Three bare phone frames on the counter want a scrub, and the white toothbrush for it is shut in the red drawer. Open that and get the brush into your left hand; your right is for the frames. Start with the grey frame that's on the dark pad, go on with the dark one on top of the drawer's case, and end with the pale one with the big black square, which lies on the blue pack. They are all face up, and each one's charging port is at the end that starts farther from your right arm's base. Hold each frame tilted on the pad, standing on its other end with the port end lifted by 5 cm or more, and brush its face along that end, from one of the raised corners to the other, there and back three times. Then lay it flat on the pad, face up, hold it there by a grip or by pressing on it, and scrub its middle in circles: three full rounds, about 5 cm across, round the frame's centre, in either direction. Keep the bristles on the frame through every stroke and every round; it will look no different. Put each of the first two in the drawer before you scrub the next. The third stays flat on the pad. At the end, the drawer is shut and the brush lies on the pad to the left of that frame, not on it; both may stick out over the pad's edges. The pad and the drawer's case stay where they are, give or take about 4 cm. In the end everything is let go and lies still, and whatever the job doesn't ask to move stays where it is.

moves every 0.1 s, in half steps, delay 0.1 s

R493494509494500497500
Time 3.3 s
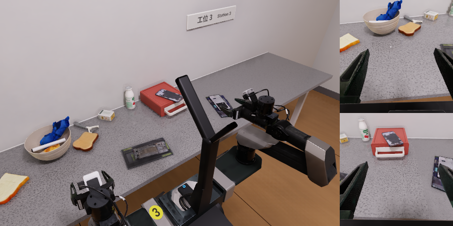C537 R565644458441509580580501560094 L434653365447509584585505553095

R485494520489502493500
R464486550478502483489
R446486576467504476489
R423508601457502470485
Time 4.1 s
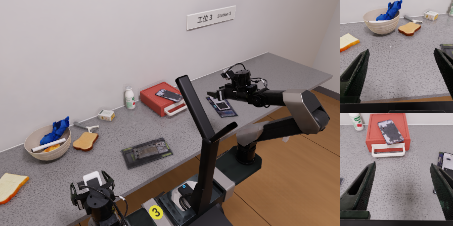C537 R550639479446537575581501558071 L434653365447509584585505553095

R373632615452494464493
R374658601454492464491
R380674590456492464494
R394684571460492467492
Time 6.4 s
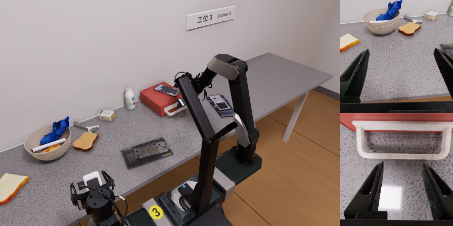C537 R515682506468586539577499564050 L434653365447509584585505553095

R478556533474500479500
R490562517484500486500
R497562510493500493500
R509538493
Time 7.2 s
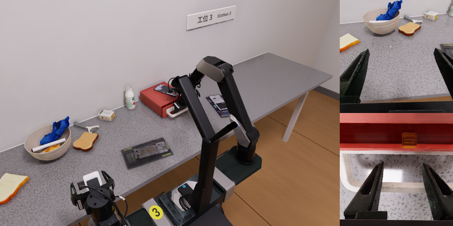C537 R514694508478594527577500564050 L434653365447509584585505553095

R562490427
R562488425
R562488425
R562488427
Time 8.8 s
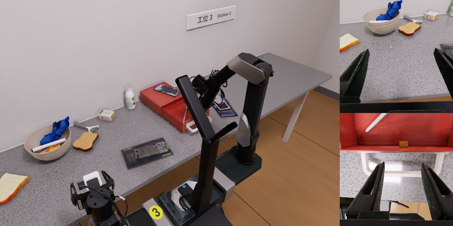C537 R535675482477593529577500564047 L434653365447509584585505553095

R436440591520502517493
R451466570515502512494
R466482548509500507500
R485494522
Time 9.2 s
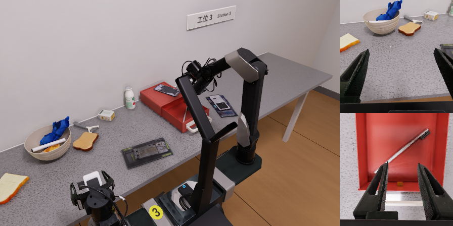C537 R524663497467585541577500564036 L434653365447509584585505553095

R497500510
hold
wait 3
R500504504496508500500
R500508504494514499500
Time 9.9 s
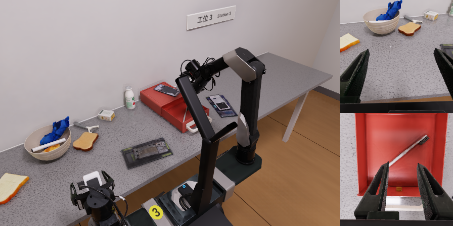C537 R523663499467585541578501563036 L434653365447509584585505553095

R497522508484530496500
R497532510479544493500
R492542515473550491500
R492550513469554488500
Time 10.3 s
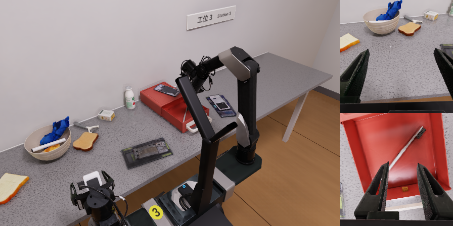C537 R523666501478590538591505540036 L434653365447509584585505553095

R494560515469558488500
R492568513467558488500
R495580509471548488500
R497588508475542491500
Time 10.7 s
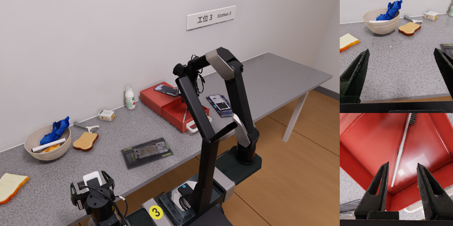C537 R522674503495597525600506499036 L434653365447509584585505553095

R502574500481528492500
R506556499487516492500
R502528500494508497500
R502510500
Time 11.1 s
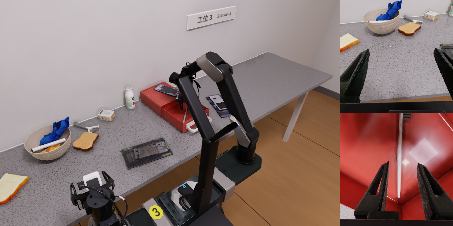C537 R522687503503599515598500481036 L434653365447509584585505553095

hold
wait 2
R496520498
R493538493
R498548488
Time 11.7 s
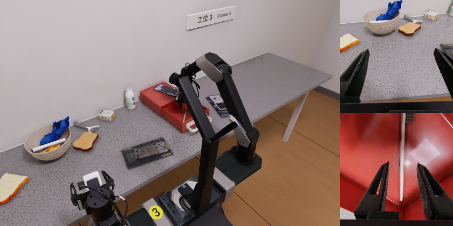C537 R521688504502599516598502479036 L434653365447509584585505553095

R501548488
R501538492
R500530496
R500518496498500498464
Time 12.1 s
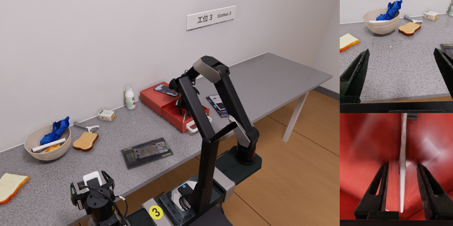C537 R521696503502599515598501479036 L434653365447509584585505553095

R500508496498500498464
R500502496498500498479
R500502498500500500492
R500502496500500498492
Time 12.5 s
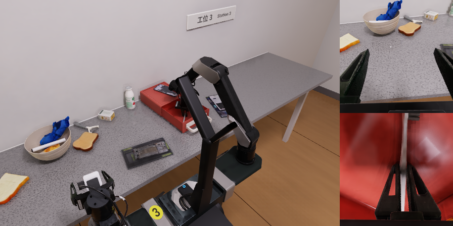C537 R521698503502599514598501479008 L434653365447509584585505553095

R500502498500500498492
hold
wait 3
R500482498 L499484508500502496500
R500462498 L498468514501504494500
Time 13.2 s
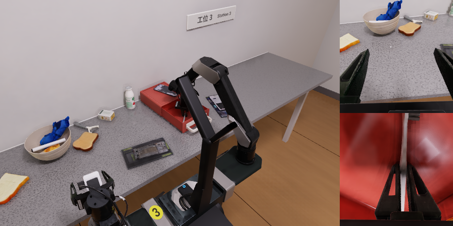C537 R522697502504599514598499479008 L433653365447509584585504553095

R500418500 L496430536500510486491
R495378507 L494400552501514480491
R489356511507500509492 L482388576499516476488
R485352510507502511492 L476392594499520474492
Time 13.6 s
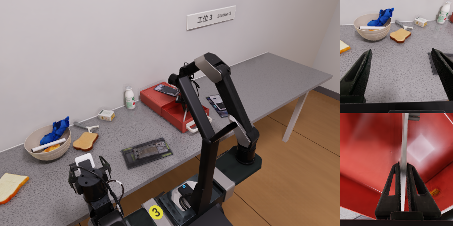C537 R522680502506599512598497479008 L433636375458514590590492543084

R455388508513508526492 L472412611497522473489
R425424507519514539492 L486424625499530474492
R398450493522516553492 L497444637497532473489
R379458487522518563492 L502456643495534475493
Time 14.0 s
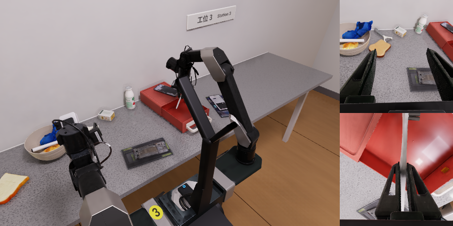C537 R511666503488597520594517471008 L429621394474520594592477531072

R381448469516516568492 L518476647495536475490
R385436455509512572493 L524490648495534475493
R407430452506508565492 L540506644493534477491
R428432451503504557493 L547516643493534479494
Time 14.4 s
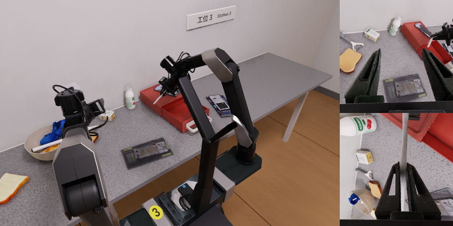C537 R488658499450581532571559463008 L433616422500525597592462510060

R454446462501502540493 L561530637493534479492
R473460472501500526493 L566540631491530479494
R490474487502500512493 L575552622488530480492
R499484496501500506493 L580556617490530483494
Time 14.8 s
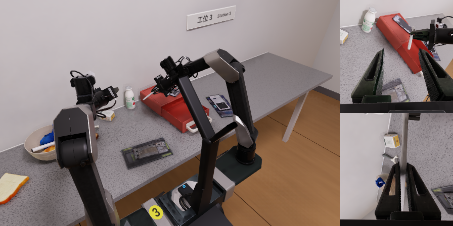C537 R479651492433567533555574461008 L445621448525528593585448493050

R500488500 L583566609490528483492
R502488502 L584572601490526483495
R502488502 L576566586493518489500
R502488502 L565556575495510495500
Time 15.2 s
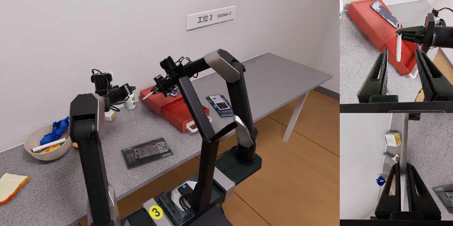C537 R478650492432566533554575461008 L462635470546530584576437481042

R502490502 L552540555
R500494502 L539526541
L520514521
L509502507
